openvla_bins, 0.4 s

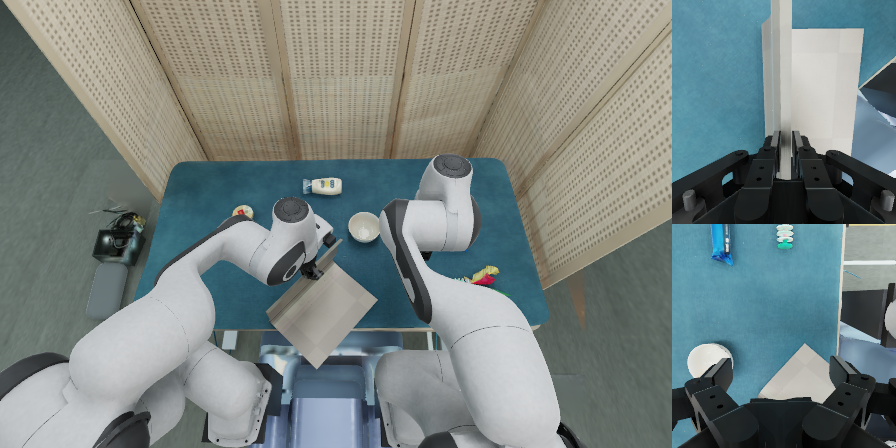R 216 45 932, 1 47 88, -1 88 -47, 85. L -84 134 976, 1 50 87, 74 58 -34, 11. Camera 1166, -1 -50 -87

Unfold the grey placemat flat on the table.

128 128 128 128 128 128 255 136 86 107 127 99 78 1
